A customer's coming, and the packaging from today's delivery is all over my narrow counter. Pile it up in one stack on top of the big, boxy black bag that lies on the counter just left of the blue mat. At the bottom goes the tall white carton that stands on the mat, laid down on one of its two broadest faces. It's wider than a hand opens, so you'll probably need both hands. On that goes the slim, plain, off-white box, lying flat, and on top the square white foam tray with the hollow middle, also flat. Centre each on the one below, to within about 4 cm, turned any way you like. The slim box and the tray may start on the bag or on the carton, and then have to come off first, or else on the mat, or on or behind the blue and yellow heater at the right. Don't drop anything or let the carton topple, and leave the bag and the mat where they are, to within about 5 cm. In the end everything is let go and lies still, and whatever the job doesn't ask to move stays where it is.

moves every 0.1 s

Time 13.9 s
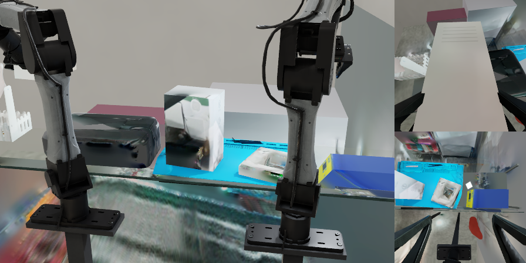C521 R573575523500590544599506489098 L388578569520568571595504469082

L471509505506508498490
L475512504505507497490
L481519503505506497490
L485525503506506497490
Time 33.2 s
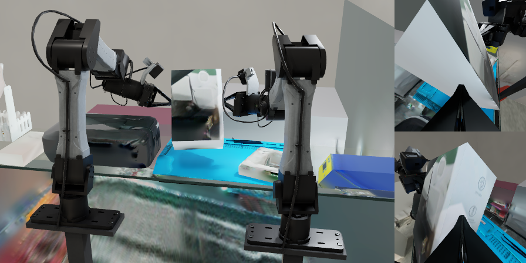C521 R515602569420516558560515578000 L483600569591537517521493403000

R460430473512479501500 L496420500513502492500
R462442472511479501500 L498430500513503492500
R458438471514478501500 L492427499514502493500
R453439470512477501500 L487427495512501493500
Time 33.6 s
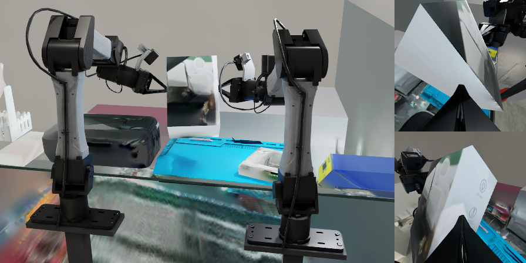C521 R511593570418516555557515581000 L479590569591537521525492404000

R456447469511478501500 L490436496513501493500
R451450467513477502500 L484440495516500493500
R445454466512476502500 L477446491514499494500
R446460467511476502500 L478452491512499494500
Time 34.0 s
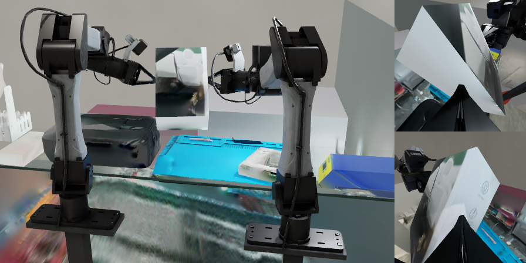C521 R502586569414515549551513585000 L470583568588537529534493406000

R444465468510476502500 L475456490514499494500
R442471469509476502500 L474462487513499494500
R441477470508476502500 L472466485512498494500
R440483472506476501500 L471469483512498494500
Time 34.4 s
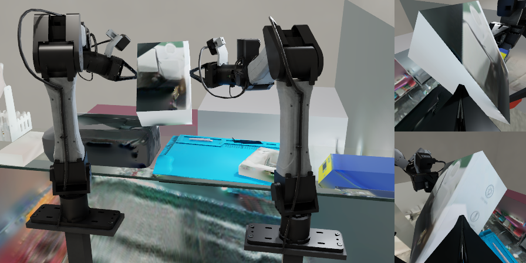C521 R490582566409512541542510590000 L458580567584537540545496411000

R441485473506477501500 L471470481511499493500
R444483473506478502500 L474470482512499493500
R444483472507478502500 L473468483514499493500
R443482472507478502500 L472468482513499494500
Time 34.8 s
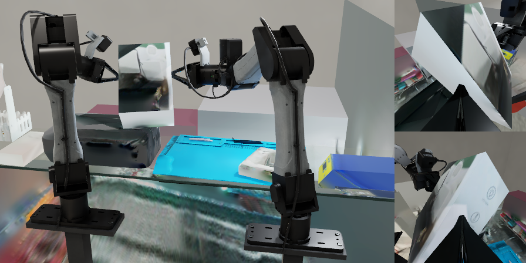C521 R476582565406512531532510594000 L444580563578538549555494417000

R446482472507478502500 L475468484514499494500
R445482472506478502500 L474466487516498495500
R444482471507478502500 L472464487517497495500
R446483470507478502500 L474465487516498495500
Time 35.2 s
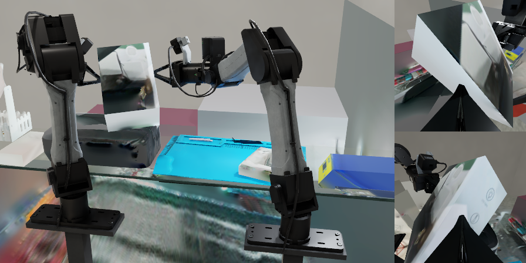C521 R463581565403512522523509597000 L432581559573538557564492423000

R445485469506478503500 L472464490517497497500
R443485468506478503500 L469463492518496498500
R447486467506478502500 L472462497519497499500
R450492468505478502500 L474468504519498499500
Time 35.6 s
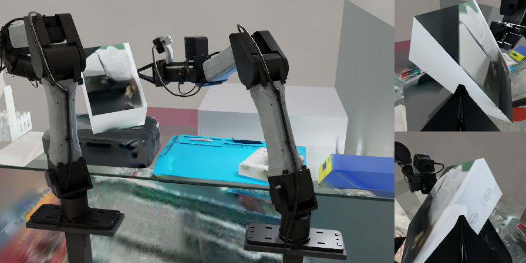C521 R451581565402511514515508599000 L421580554567539564571493430000

R452497471505479502500 L476475509518498498500
R459506476505480502500 L482485515516499497500
R465513479504481501500 L489492520515501496500
R472515483504482501500 L498499522511503494500
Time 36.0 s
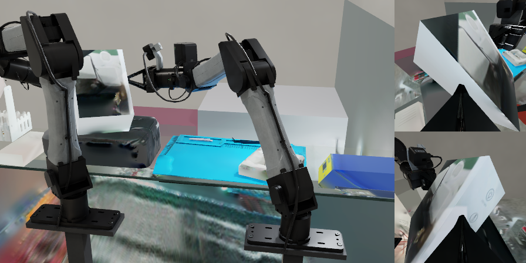C521 R444587569401511509510509599000 L414583558562537569573504432000

R475513486505483502500 L503506523506503491500
R477516489504484501500 L507508525504503490500
R479522493503485501500 L510510525501504489500
R479526495501485500500 L512512524499505488500
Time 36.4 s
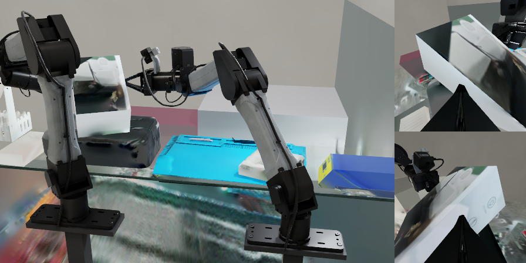C521 R441591576401509508509506599000 L411588567561534572574508434000

R479530495500485499500 L513514524498505489500
R479533491500485499500 L513517521499505490500
R479533486500484499500 L514517518499505491500
R479532481501484499500 L513516515501506491500
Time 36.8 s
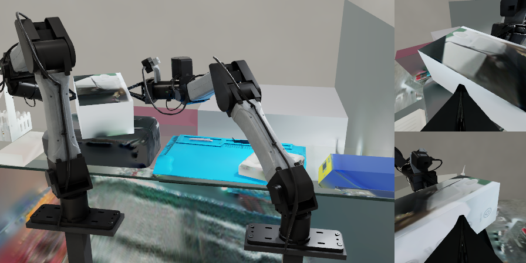C521 R441601585401511509510509599000 L411598574560536571575504434000

R479529478502483500500 L513513513503506492500
R480524476503484501500 L512510512504506492500
R481522476503484501500 L511508510504506493500
R485523480501487500500 L507511509502504495500
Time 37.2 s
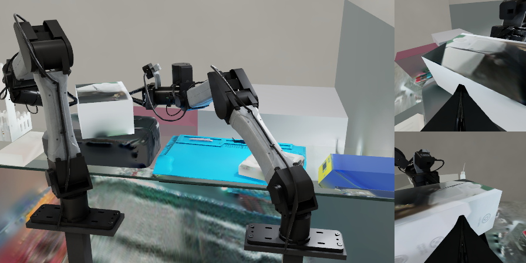C521 R441605587401509506507506600000 L411602577561532572575505434000

R488525483500489499500 L503513508500502497500
R494524486499491498500 L497513507499500499500
R499524488499493498500 L492512506498499500500
R500523489498493498500 L491511506
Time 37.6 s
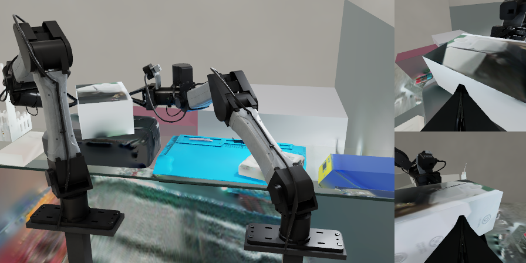C521 R441605587400508505505505600000 L410603578561531573575505434000

R504524490498494498500 L488511505
R507523491498494498500 L485509505
R509523492498494498500 L482507505500499502500
R511522493497494497500 L480505505501498503500
